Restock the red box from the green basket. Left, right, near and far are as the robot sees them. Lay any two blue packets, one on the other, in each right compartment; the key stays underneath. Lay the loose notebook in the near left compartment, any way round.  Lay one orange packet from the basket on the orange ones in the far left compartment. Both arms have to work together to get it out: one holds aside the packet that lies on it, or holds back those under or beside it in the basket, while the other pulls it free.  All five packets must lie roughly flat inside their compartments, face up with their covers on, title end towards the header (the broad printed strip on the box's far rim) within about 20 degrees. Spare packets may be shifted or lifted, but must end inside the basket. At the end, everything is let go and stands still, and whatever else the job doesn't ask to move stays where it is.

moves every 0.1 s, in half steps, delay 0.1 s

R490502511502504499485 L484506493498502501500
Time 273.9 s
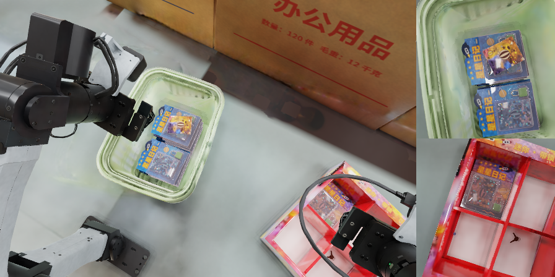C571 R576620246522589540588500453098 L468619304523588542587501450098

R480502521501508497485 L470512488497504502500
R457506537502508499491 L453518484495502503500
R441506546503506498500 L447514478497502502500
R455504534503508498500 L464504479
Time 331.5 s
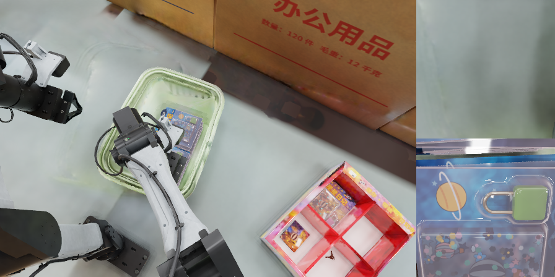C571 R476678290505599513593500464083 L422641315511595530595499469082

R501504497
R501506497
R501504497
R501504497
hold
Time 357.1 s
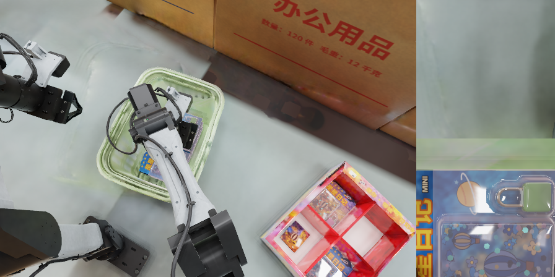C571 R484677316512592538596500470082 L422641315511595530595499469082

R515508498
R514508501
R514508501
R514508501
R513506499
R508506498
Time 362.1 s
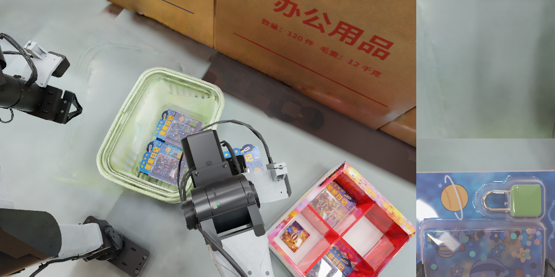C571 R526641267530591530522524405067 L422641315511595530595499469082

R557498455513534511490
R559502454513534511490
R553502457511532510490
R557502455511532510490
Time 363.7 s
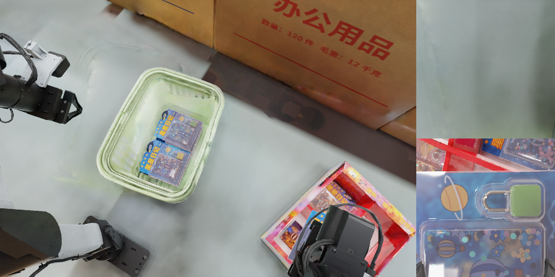C571 R563652234529594516453529417067 L422641315511595530595499469082

R544504469509518504490
R554506461510524506490
R552506462509524504490
R546504468508518502490
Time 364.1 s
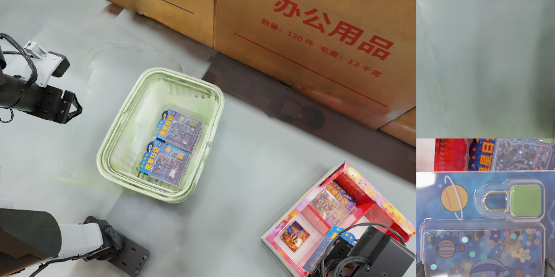C571 R570654229528595515442529424067 L422641315511595530595499469082

R540504474508516502490
R529502485507508500490
R523502489505508501490
R522502490504506500490
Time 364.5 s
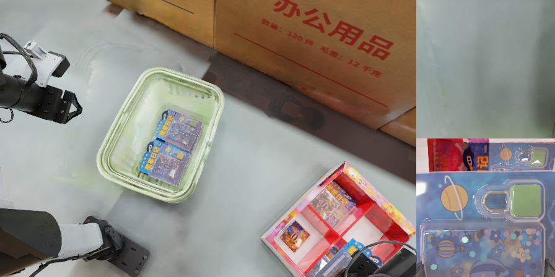C571 R576656224527595514433529432067 L422641315511595530595499469082

R523500489504508500490
R522500490503506498490
R518500492503506498490
R517500493503506498490
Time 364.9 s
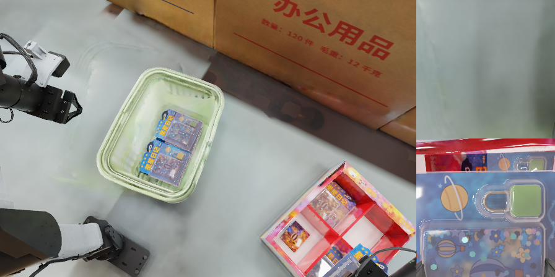C571 R578657221526596513429528435067 L422641315511595530595499469082

R513498495
R514498492502504499490
R514498492502506499490
R512498493
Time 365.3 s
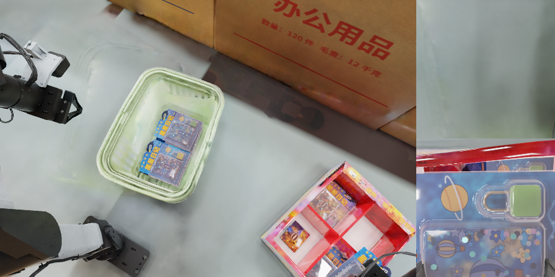C571 R580658219525596512426527438067 L422641315511595530595499469082

R508494498
R507492500
R505494501
R505492501
R505492501
R505494501
R504494500
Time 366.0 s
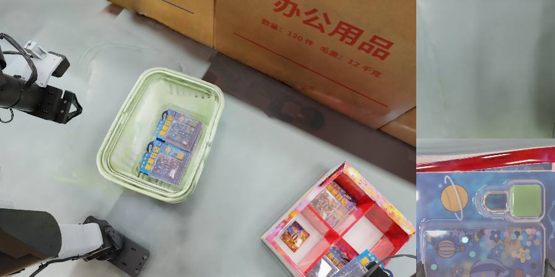C571 R581658219526596512426527439067 L422641315511595530595499469082

R503494501
R501494502
R501494502
R501494502
R501494502
R501496502
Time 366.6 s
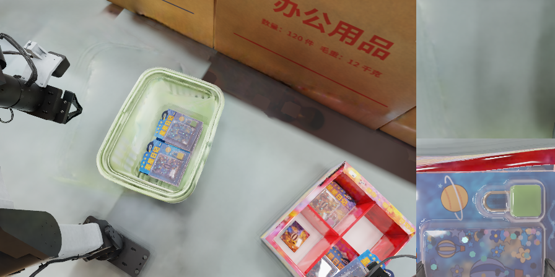C571 R581658219526596512426528439067 L422641315511595530595499469082

R501496502
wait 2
R494498510509498507490
R489496521519498512490
R489498525523498515490
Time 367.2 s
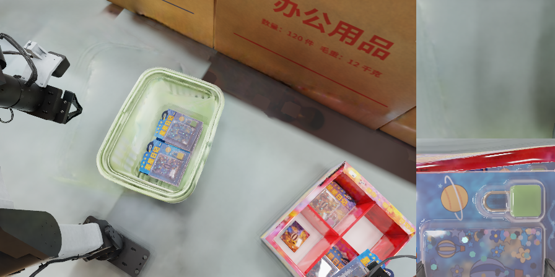C571 R581658220525596516426529440067 L422641315511595530595499469082

R491500524524500516490
R495510519518500515490
R499520514514500512490
R499536505503500510490
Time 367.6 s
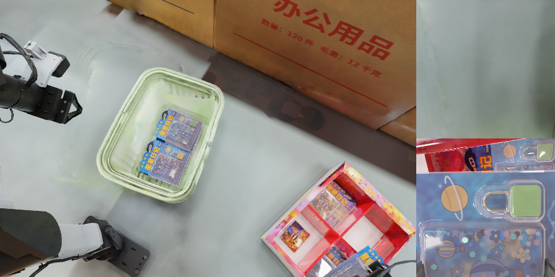C571 R580657222520595525423531444067 L422641315511595530595499469082

R497550495495500508490
R489562486489500509490
R487564482485498509490
R490560483482498508490
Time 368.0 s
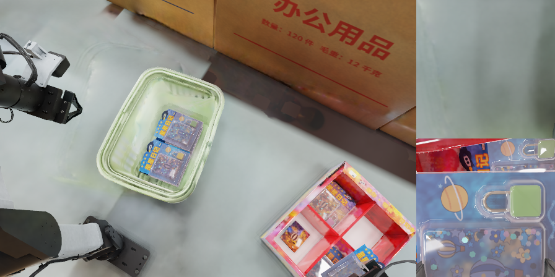C571 R579663222517595524423528443067 L422641315511595530595499469082

R493556483479496508490
R494554485477496509490
R494550485477494509490
R494546485477494509490
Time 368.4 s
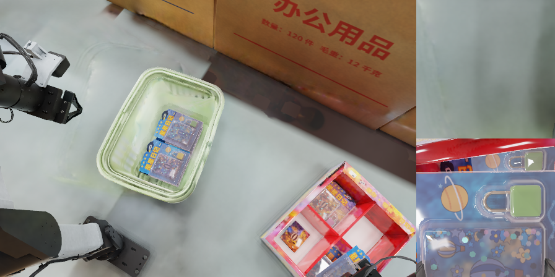C571 R580669221514597518423522440067 L422641315511595530595499469082

R492542486476494510490
R490538487476494510490
R490536487474496511490
R490538487475496513490
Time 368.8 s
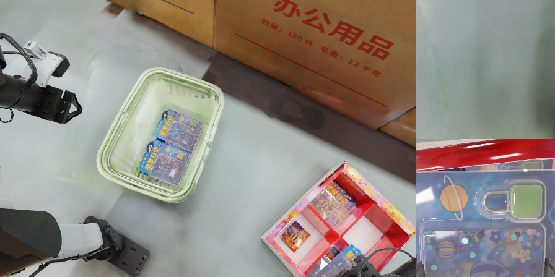C571 R580671221514598512425518437067 L422641315511595530595499469082

R487538487473498514490
R486536485473498514490
R486536485473500514490
R486534485475500513490
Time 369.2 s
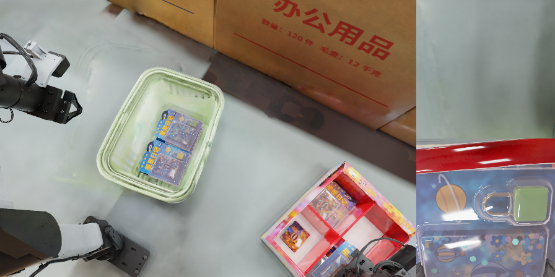C571 R581673222512599504427511433067 L422641315511595530595499469082

R484534484474500511490
R483534482472500512490
R480538482470500513490
R480544482469500514490
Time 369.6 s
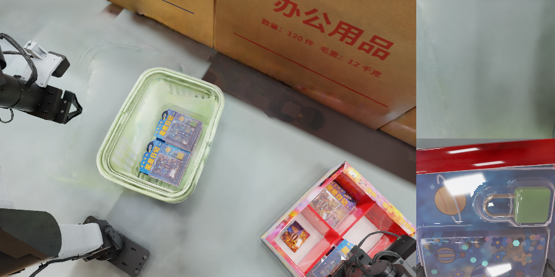C571 R582673222512599498427507432066 L422641315511595530595499469082

R479550480468500517490
R477558481468500517490
R478564483468498517490
R478562483472498516490
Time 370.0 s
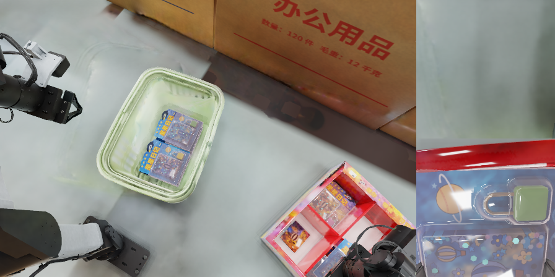C571 R582673223512599489427501431066 L422641315511595530595499469082

R478568483473498518490
R476574484474498520490
R476578486474496520490
R474582487477496520490
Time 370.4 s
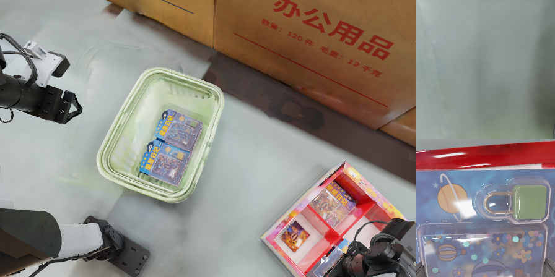C571 R582672223512598485427498431066 L422641315511595530595499469082

R474582487480496521490
R474582487483496522490
R474582487483496522490
R474582487483496522490
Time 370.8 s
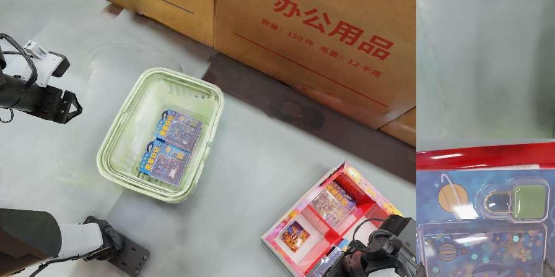C571 R582672223513598483427497431066 L422641315511595530595499469082

R474582487483496522490
R474582487485496523490
R474582487485496523490
R474582487485496523490
R474582487485496523490
R474582487485496523490
R474582487485496523490
R474582487485496523490
R474582487485496523490
R500500500500500500490
hold
R501498495
R497500490
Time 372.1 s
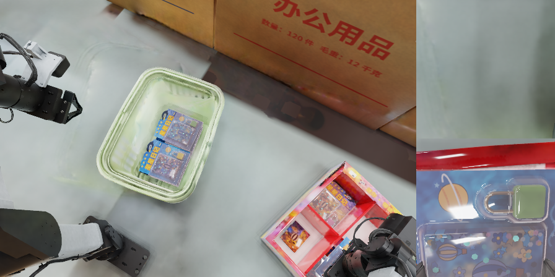C571 R583672224514598484428499431066 L422641315511595530595499469082

R494500490496500505490
R493500488496500505490
R493502488496500505490
R483494491501500509490
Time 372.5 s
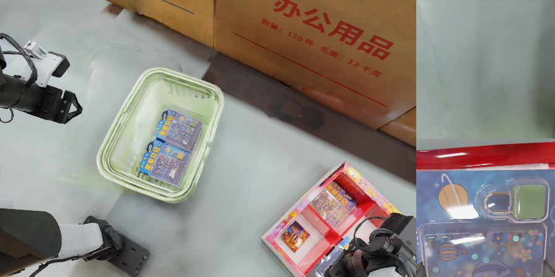C571 R583672224514598484428499430066 L422641315511595530595499469082

R475486494505500513490
R476484498514500512490
R481484500522498513490
R482488497524500514490
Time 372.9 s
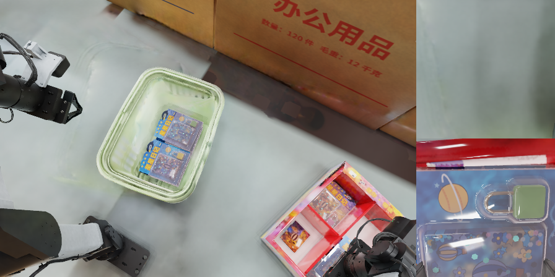C571 R582670224511599492428502431066 L422641315511595530595499469082

R480492493523498515490
R476498495524498516490
R474502495524498516490
R473504493522498517490
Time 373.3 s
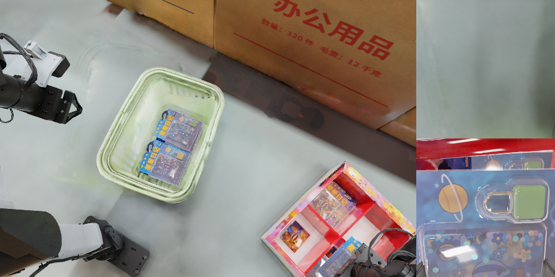C571 R582667224508600503427508432066 L422641315511595530595499469082

R473504493524498516490
R474504495524498516490
R472504496524498516490
R475504496524498516490
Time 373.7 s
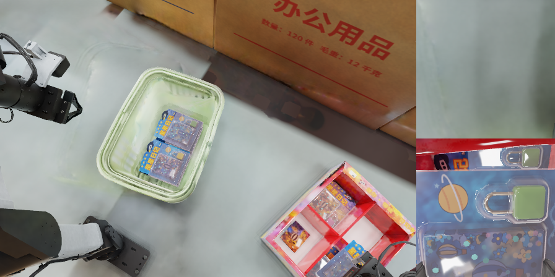C571 R580666223503599516426513434066 L422641315511595530595499469082

R475504496523498515490
R475504496520498514490
R475504496518498515490
R476506498515498514490
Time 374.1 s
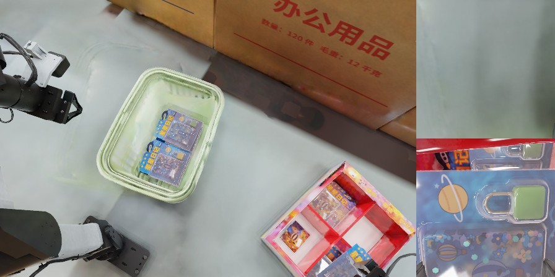C571 R580665221500596527425518437066 L422641315511595530595499469082

R475508496513500513490
R475510494507500512490
R479510492504502511490
R480510493503502510490
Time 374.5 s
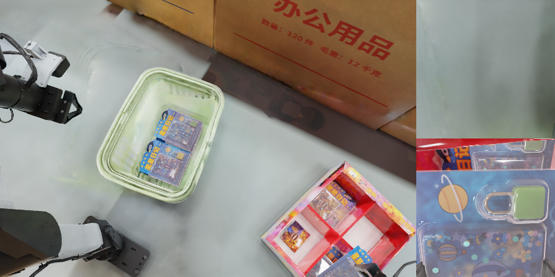C571 R580665221499595532424519438066 L422641315511595530595499469082

R479510496501500509490
R479512496501500509490
R480510498501500509490
R480512498501498509490
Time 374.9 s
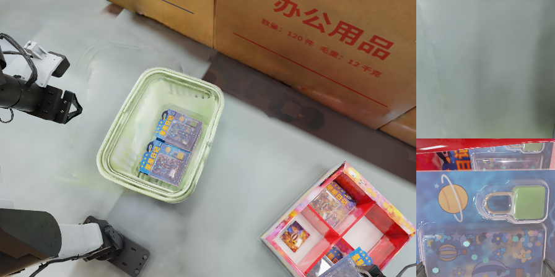C571 R579665220498595532423519439066 L422641315511595530595499469082

R483508499500500507490
R489506497
R495502499
hold
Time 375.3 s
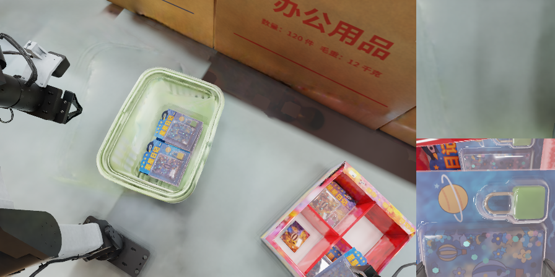C571 R577666220495595532423517439066 L422641315511595530595499469082

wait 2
R504514500497500499490
R510526501495500496490
R511534498490498499490
R510536494487496501490
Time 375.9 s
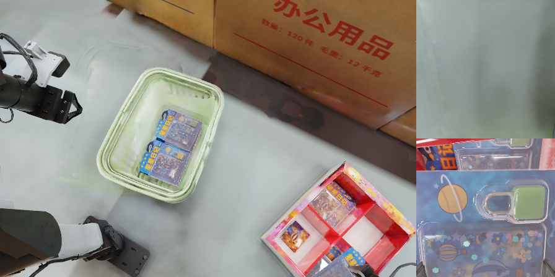C571 R577668220495595532423517439066 L422641315511595530595499469082

R515534494483496503490
R517534493480496502490
R516530495479496501490
R516524495480496498490
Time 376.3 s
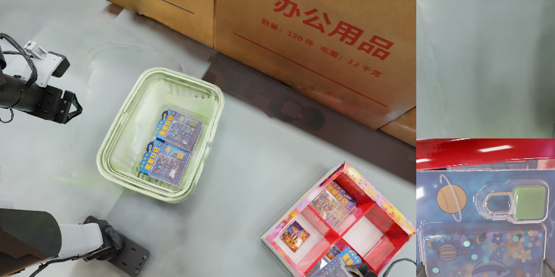C571 R578672220492596527424511436066 L422641315511595530595499469082

R514520496479496496490
R514518496479498496490
R512518497479498496490
R514518496479500496490
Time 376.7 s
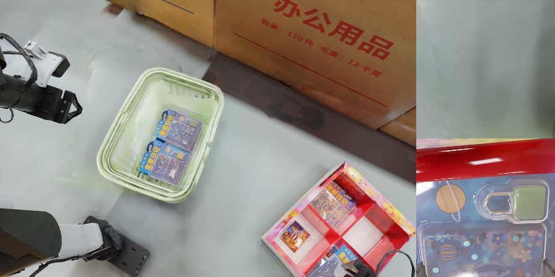C571 R578675220491598519426506433066 L422641315511595530595499469082

R514516496478500494490
R514514496478500494490
R514514496478500494490
R514514496478500494490
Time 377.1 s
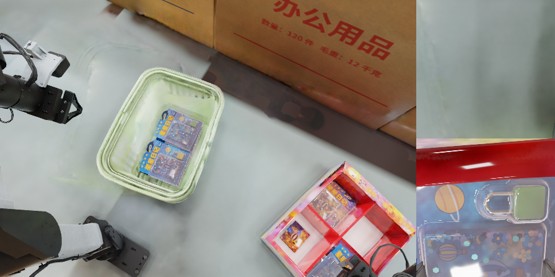C571 R578677220491599512427501432066 L422641315511595530595499469082

R515512498477500493490
R515512498479500492490
R515510498479500492490
R517510497479502492490
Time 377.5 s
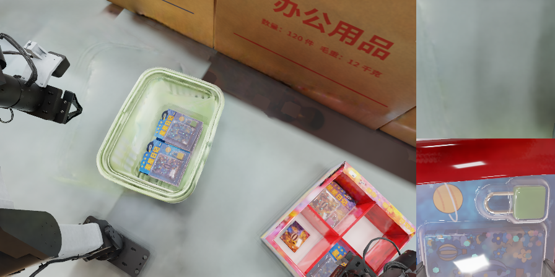C571 R577679220492600504428497431066 L422641315511595530595499469082

R516512500477502493490
R518512499479502492490
R518514499479502492490
R519514500478502490490
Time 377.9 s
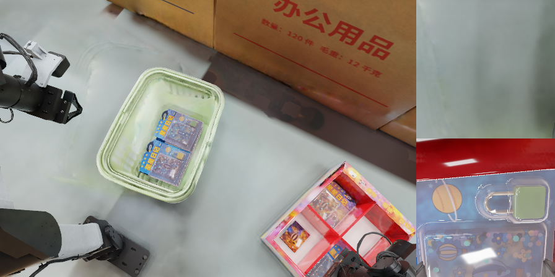C571 R577681220493600496429492431066 L422641315511595530595499469082

R517514501478500490490
R517514501478500490490
R517514501481502491490
R517514501482502492490
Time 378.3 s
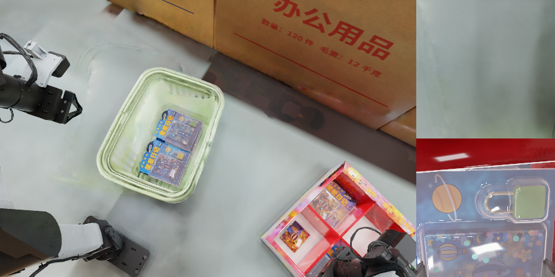C571 R577684220494599488429487431066 L422641315511595530595499469082

R514512504484500493490
R512508505487498494490
R512504505491498493490
R512502505492498495490
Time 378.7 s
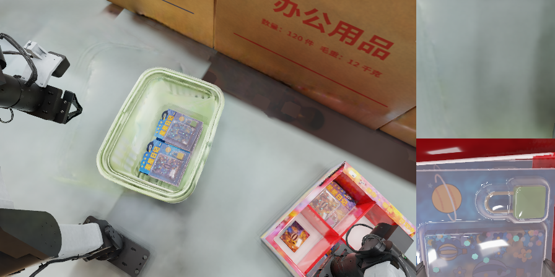C571 R577686221495598483429484431066 L422641315511595530595499469082

R512502505495500496490
R512502505495500496490
R512502505495500496490
R512500505495498496490
R511500503495498496490
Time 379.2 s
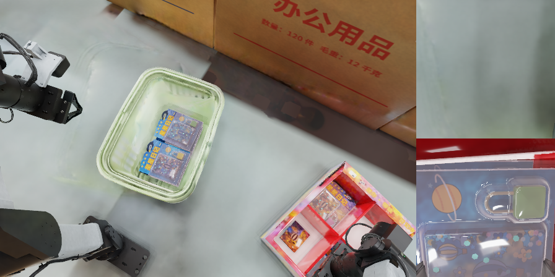C571 R577686221495598482429484431066 L422641315511595530595499469082

R508498502
R504500500
R503500498
hold
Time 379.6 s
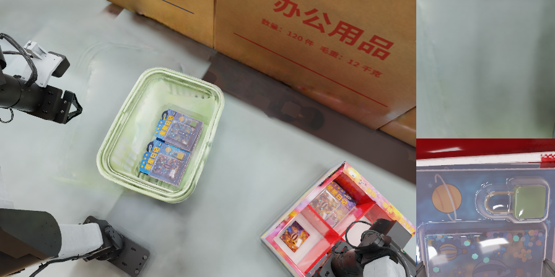C571 R578686221497598480430484431066 L422641315511595530595499469082

hold
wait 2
R501498502
R505498504
R507498508
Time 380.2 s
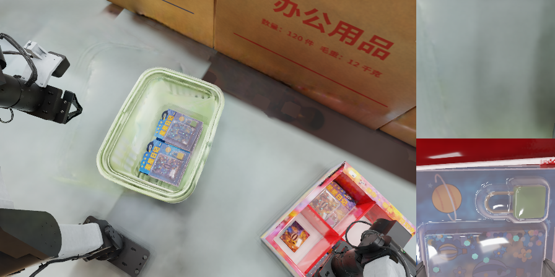C571 R578686221497598480430484431066 L422641315511595530595499469082

R510498508
R510498508
R509498507
R507498508
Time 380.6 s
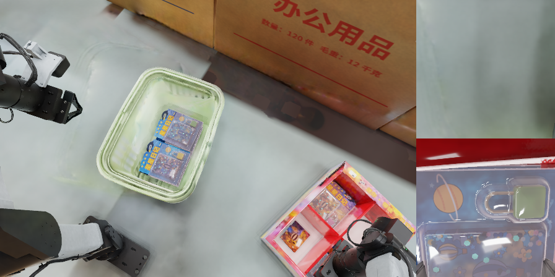C571 R579686222496598479429482431066 L422641315511595530595499469082

R506498506
R507498508
R507498508
R506498506
R506498506
R505498504
R505498504
R504500502
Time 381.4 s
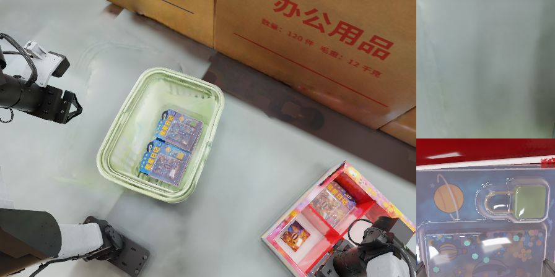C571 R579685222496598479429482431066 L422641315511595530595499469082

R502500503
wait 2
R505486488505496504518
R506470471507492508518
R503442466510490508513
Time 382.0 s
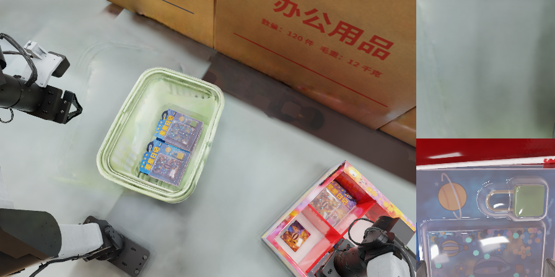C571 R580685222497598480430484430075 L422641315511595530595499469082

R493420460510490508500
R468408477505486509500
R450408490501484509500
R428414508498478508500
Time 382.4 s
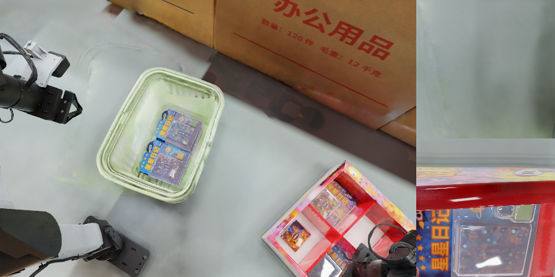C571 R585673220503599487432492427082 L422641315511595530595499469082

R413418526497470506500
R408434533496468505500
R412446531497470502500
R424464521494478501500
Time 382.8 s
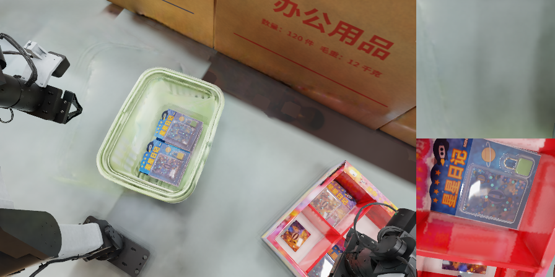C571 R575659230509599492450498414082 L422641315511595530595499469082

R429470521493478500500
R431470525494476497500
R439472522495478496500
R439472522497478495500
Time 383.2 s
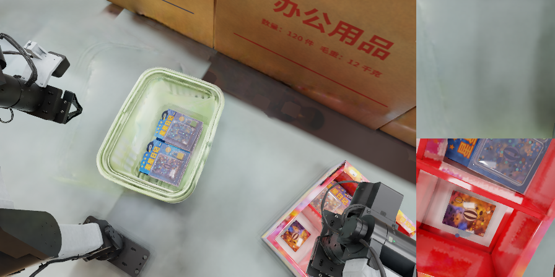C571 R565655239513599495466500406082 L422641315511595530595499469082

R439474522496478493500
R444476519496478493500
R444478524496476493500
R445480525493476492500
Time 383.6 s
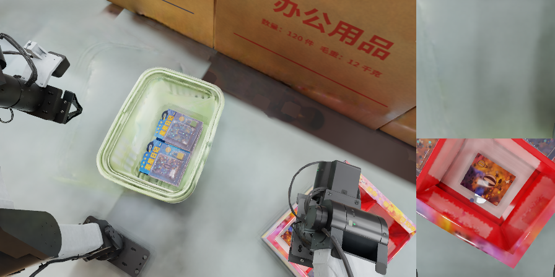C571 R556651246517598501480504402082 L422641315511595530595499469082

R450484522491476493500
R449488523490474492500
R449488523490472492500
R452488521490474492500
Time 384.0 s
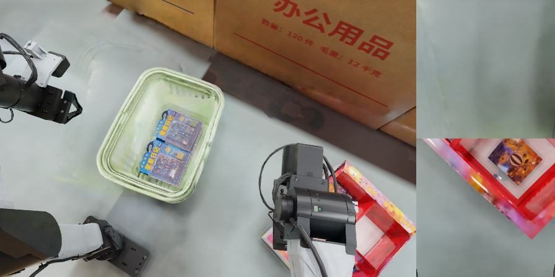C571 R547647254521598506497507400082 L422641315511595530595499469082

R452488526492472491500
R451488527491470489500
R455490522491472489500
R454490525491470489500
